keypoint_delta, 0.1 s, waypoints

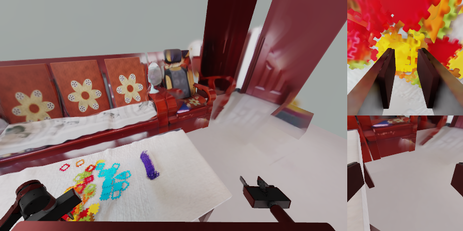R 426 666 325, 1 39 92, 100 0 -1, 92. L -510 742 172, 0 100 -6, 65 4 76, 22. Base. Camera 793, 0 58 81, 100 0 0

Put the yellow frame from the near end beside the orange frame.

R500500500500499500500499501 L506509508497501490503500497 B500500500
